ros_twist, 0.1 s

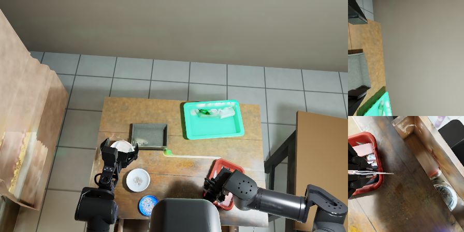R 292 -134 65, -1 1 -100, 59 80 0, 6. L 462 233 197, 95 -13 -29, -14 -99 0, 107. Camera 26 25 1342, 43 1 -90, 6 -100 1

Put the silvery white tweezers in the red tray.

right_twist: {linear: {x: 0.038, y: -0.074, z: -0.009}, angular: {x: 0.00, y: 0.00, z: 0.48}}
right_gripper: {position: 0.000}
left_twist: {linear: {x: 0.000, y: 0.000, z: 0.000}, angular: {x: 0.00, y: 0.00, z: 0.00}}
left_gripper: {position: 0.107}
